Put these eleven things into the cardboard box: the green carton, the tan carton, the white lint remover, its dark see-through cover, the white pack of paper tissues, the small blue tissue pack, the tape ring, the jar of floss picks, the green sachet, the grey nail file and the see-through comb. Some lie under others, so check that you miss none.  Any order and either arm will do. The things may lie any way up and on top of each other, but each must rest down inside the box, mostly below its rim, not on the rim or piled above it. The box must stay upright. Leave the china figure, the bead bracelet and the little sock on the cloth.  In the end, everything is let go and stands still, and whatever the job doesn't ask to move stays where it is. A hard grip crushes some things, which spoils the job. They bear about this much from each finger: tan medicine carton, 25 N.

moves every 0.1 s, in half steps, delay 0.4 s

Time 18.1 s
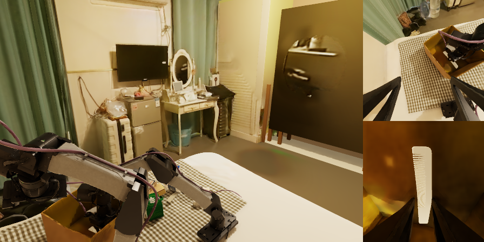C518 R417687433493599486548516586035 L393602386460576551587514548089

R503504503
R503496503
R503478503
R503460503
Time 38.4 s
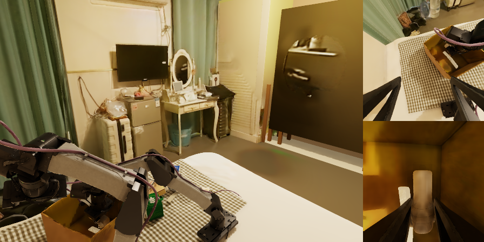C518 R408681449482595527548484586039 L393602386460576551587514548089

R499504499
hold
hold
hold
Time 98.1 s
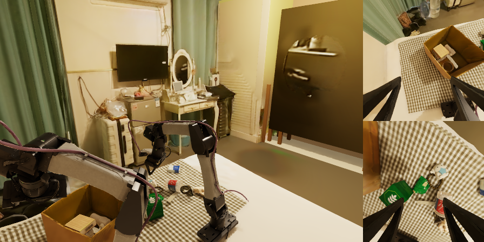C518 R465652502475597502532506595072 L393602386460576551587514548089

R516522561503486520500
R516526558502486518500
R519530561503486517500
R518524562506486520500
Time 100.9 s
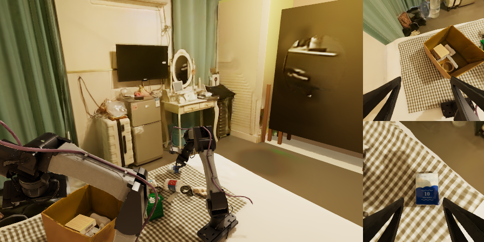C518 R494679560449586507515500599072 L393602386460576551587514548089

R497488497499498510500
R494488497499498510500
R497488497499498510500
R496488499499498510500
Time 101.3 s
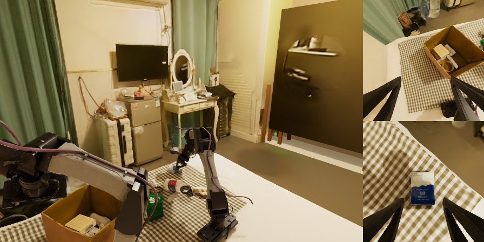C518 R494680562448585507514500599072 L393602386460576551587514548089

R496490499500498508500
R497492500500500506500
R497494500
R500496500
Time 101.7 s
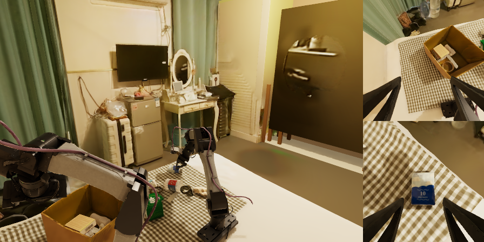C518 R494679562447585507514500599072 L393602386460576551587514548089

hold
hold
hold
R499500501
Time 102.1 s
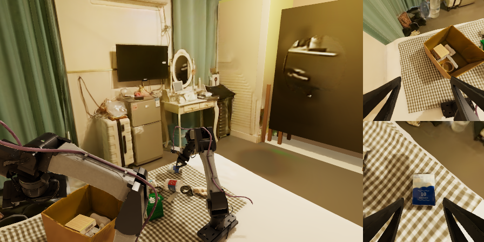C518 R494679562445583506513501599072 L393602386460576551587514548089

R496504501
R489514503
R482522502500502500500
R477532503
R479538502
R476542499
R482538496
R484536496
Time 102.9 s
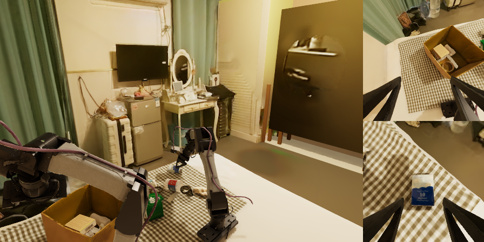C518 R494679563444583507513500599072 L393602386460576551587514548089

R484534496
R483536497
R482538496494502497500
R483538495494502497500
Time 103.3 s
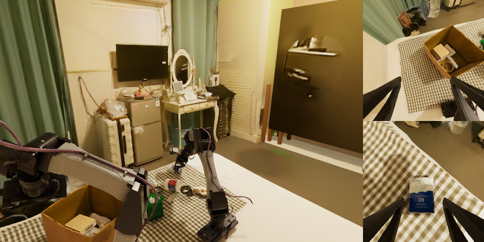C518 R491681563444582508513500599072 L393602386460576551587514548089

R489532494494502497500
R493524496
R494520497
R493520496
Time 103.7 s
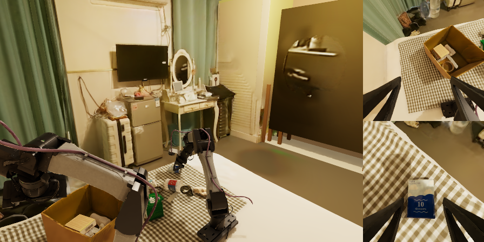C518 R490684563444582508514500599072 L393602386460576551587514548089

R494520497
R496518496
R499514496
R500508497
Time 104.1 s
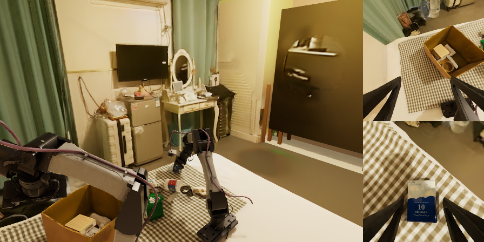C518 R489685563444582507514501599072 L393602386460576551587514548089

R501504499
hold
hold
hold
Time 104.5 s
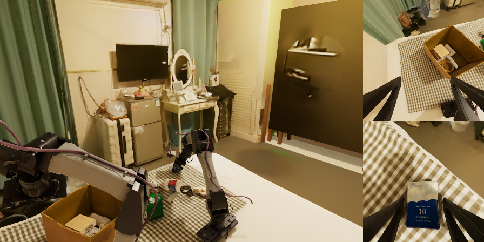C518 R488687563444583507514502599072 L393602386460576551587514548089

R501500499500500500495
R501500499500500500495
R501500499500500500493
R500500497500500500493
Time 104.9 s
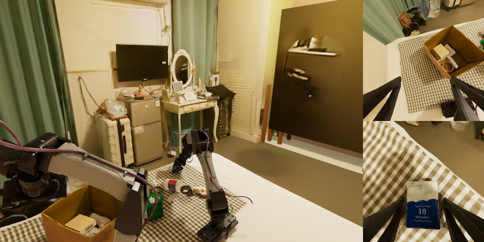C518 R488687563445583507515502599072 L393602386460576551587514548089

R500500497500500500493
R501498496499500499493
R501498496499500499493
R501498496499500499493
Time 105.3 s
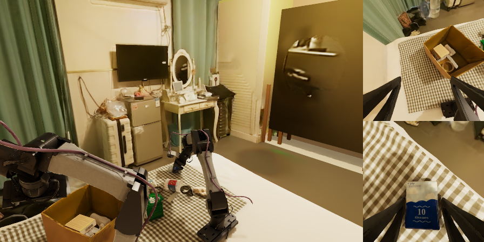C518 R488687563444583507515501599064 L393602386460576551587514548089

R501496496499500499493
R501496496499500499493
R500496497499500499493
R501496499500500500493
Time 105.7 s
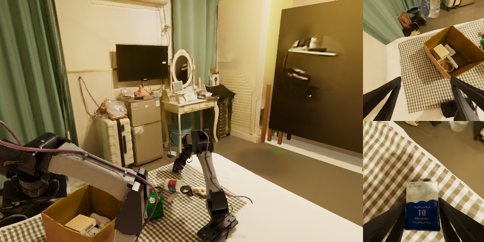C518 R488687564444583508515500599053 L393602386460576551587514548089

R501496499500500500493
R501496499500500500493
R501496499500500500495
R501496499500500500506
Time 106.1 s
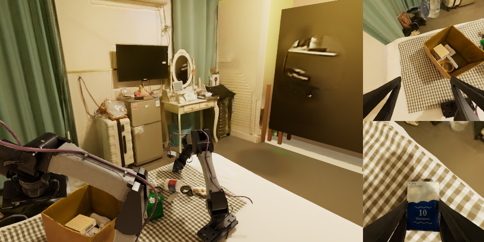C518 R488688563445583508515501599045 L393602386460576551587514548089

R501496499
R501496499
R501496499
hold
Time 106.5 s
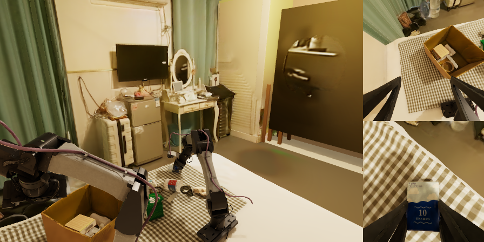C518 R488688563445583507515501599045 L393602386460576551587514548089

hold
R500496503
R500496503
R500496503
R500496503
R499496504
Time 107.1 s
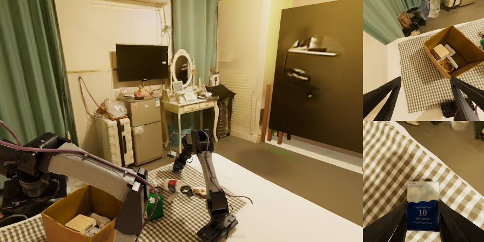C518 R488688563445583507515502599045 L393602386460576551587514548089

R499496504
R499496504
R499496504
R499496504
R499496504
R499496504
R499496504
R499496504
R500498503
R499496504
R500498503
R500496503
R500498503
R499496504
R500498503
R500490503
R500484503
R500466503
R499448504
R493428499
R490418493
R480420478500502503500
R470428465
R458444448496504501500
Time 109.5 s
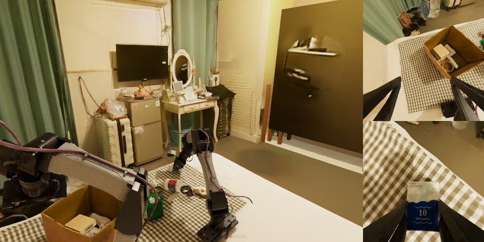C518 R489684563446584506515502599045 L393602386460576551587514548089

R451460436494506500500
R448474430494508500500
R445476436497510500500
R458480460500510503500
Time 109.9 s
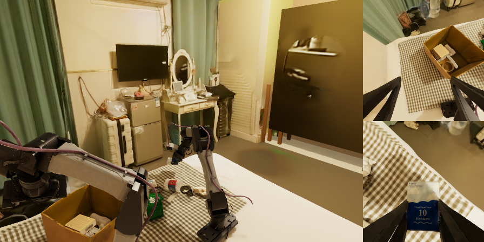C518 R486671561445583509515499599045 L393602386460576551587514548089

R457478464503510503500
R454478461503510503500
R457480458500510503500
R450474454500510503500
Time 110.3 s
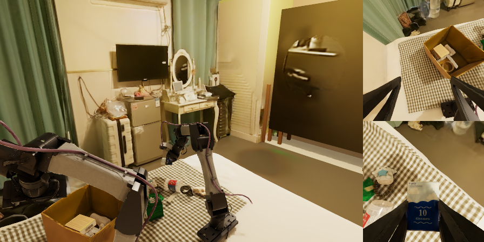C518 R478665548446584507516502599045 L393602386460576551587514548089

R447472451501510504500
R451476450501512501500
R450474448501512501500
R448472450503512503500
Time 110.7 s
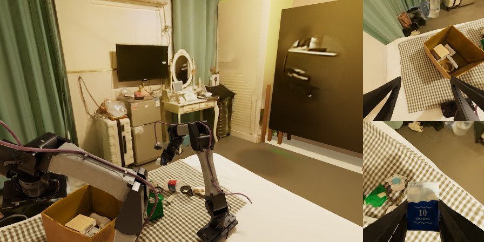C518 R471661540447584508518502598045 L393602386460576551587514548089

R450476454501512504500
R450476451500514503500
R448476453500514503500
R453478454500514503500
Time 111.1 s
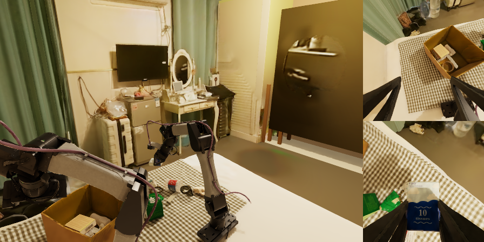C518 R463656529448585510520501598045 L393602386460576551587514548089

R451476453500512503500
R451476453500514503500
R457480458500512503500
R454476455501512501500
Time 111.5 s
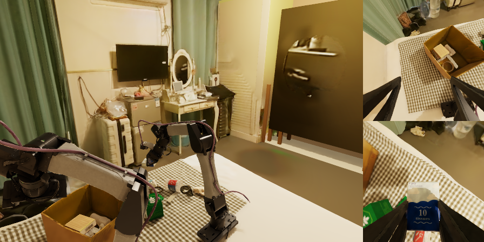C518 R455651519448585512523501597045 L393602386460576551587514548089

R453472454503514503500
R456470460503512503500
R450464457501512504500
R449460458503514506500
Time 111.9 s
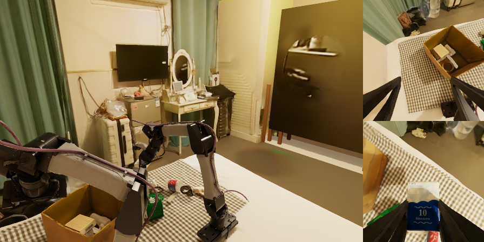C518 R447648510448585513526501597045 L393602386460576551587514548089

R454466464503514506500
R451476455501514504500
R450480454500514503500
R451482461500514503500
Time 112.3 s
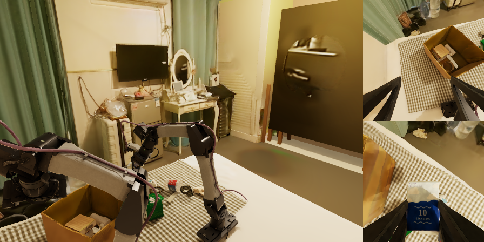C518 R440644500449585514528500596045 L393602386460576551587514548089

R446492458500512503500
R443508456500514500500
R446522458499514499500
R441526454497514497500
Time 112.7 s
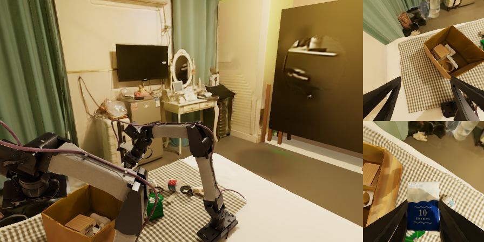C518 R433639490449584516531500595045 L393602386460576551587514548089

R439522454499514499500
R437518458500514500500
R437518453500514500500
R439522451500514497500
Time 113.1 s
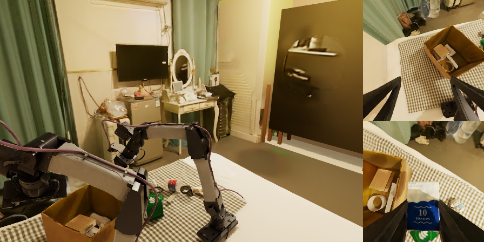C518 R425637480448583518533500595045 L393602386460576551587514548089

R443522458500514497500
R441526454500514497500
R443526450500516497500
R450526462501514499500
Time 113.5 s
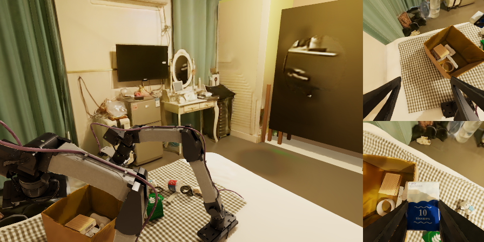C518 R417636470448583519535501594045 L393602386460576551587514548089

R449528458503514500500
R447530457501514501500
R451528467503512503500
R449530458502510507500
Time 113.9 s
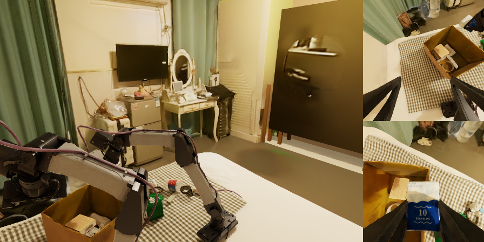C518 R408636461448583520538501592045 L393602386460576551587514548089

R444530454502510510500
R446524464502510513500
R437530456502510516500
R431534453500510520500
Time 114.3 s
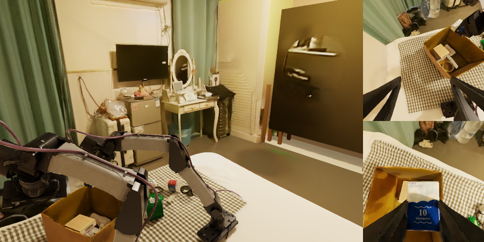C518 R402636452447582522541502591045 L393602386460576551587514548089

R436530465502510518500
R440550470500508514500
R443564475502510510500
R449586484501510504500
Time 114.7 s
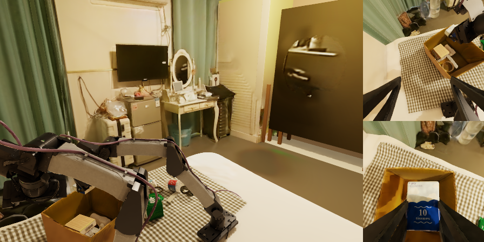C518 R397637444444580523542504591045 L393602386460576551587514548089

R457606489501510496500
R467606493501508493500
R475596500503508491500
R476578502503508494500
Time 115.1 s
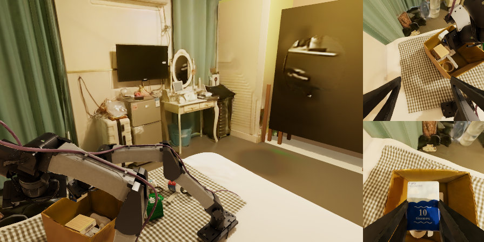C518 R392643438442578523543506590045 L393602386460576551587514548089

R477566503503506497500
R482558502503506497500
R484554502503504497500
R484554502
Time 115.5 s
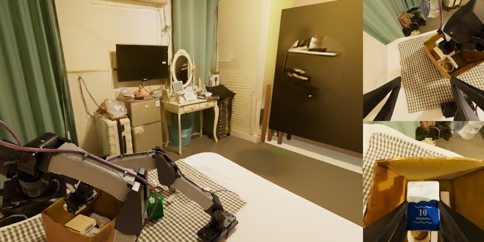C518 R390656436447581524545503589045 L393602386460576551587514548089

R484552502503504497500
R484552502
R484556502503504497500
R484554502503504497500
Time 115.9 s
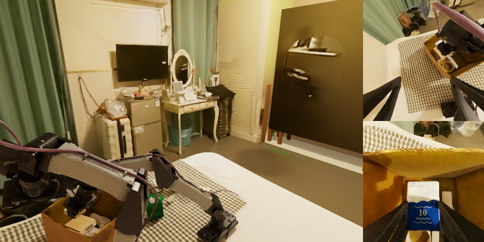C518 R389660436450583525546502589045 L393602386460576551587514548089

R484548502
R484540502
R486532503
R486530503
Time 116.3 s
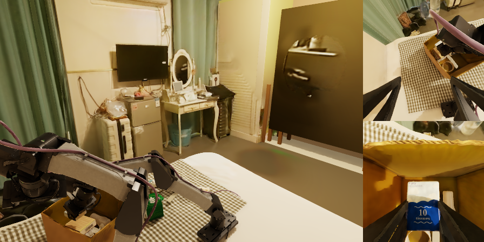C518 R389663436451584525547501588045 L393602386460576551587514548089

R486530503
R487528502
R490518502
R492504500
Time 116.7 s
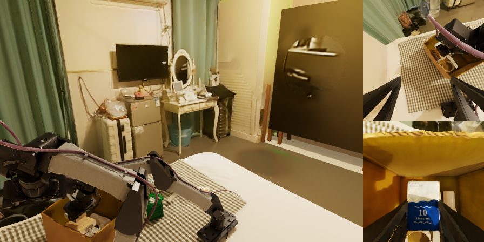C518 R389665436452584525547500588045 L393602386460576551587514548089

R494494500
R497494500
hold
hold
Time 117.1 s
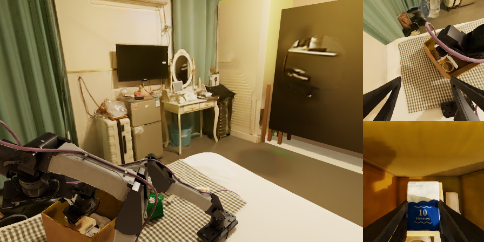C518 R388669437453584527548499588045 L393602386460576551587514548089

hold
hold
hold
hold
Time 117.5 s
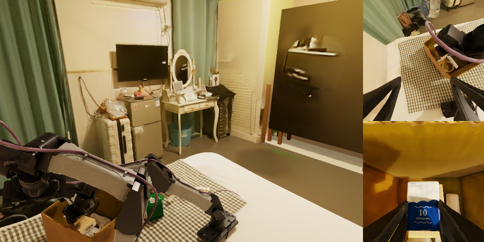C518 R387669437451583527548500588045 L393602386460576551587514548089

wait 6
R501496499500500500517
R500496500500500500517
R500496500500500500510
R500496500
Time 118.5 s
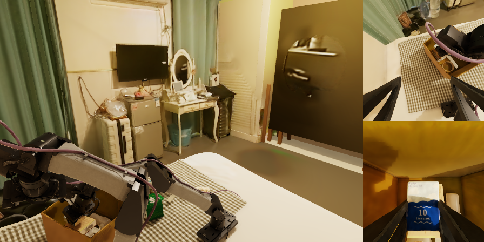C518 R387669437452583527548499588045 L393602386460576551587514548089

R500496500
R500496500
R501486499
R501478496500500503500
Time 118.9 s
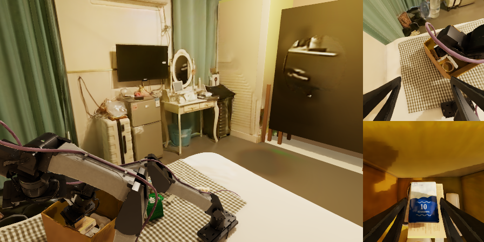C518 R387669437452583527548499588061 L393602386460576551587514548089

R500452497499498510500
R497430497499498516500
R499392501499498521500
R494362500499496530500
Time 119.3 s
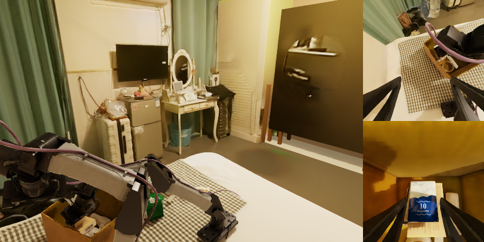C518 R388669437453584527548499588061 L393602386460576551587514548089

R503362508499496527521
R513376515499496518521
R529414528499498504511
R546446536497498492500
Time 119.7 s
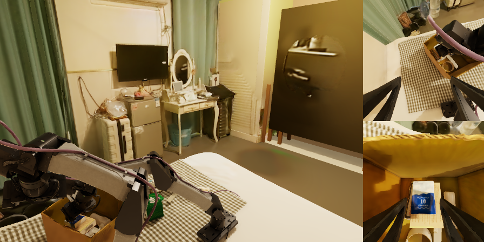C518 R389662436449582527548501588061 L393602386460576551587514548089

R563468550496498482500
R576476560494498475500
R567482549494498477500
R571492544494496477500
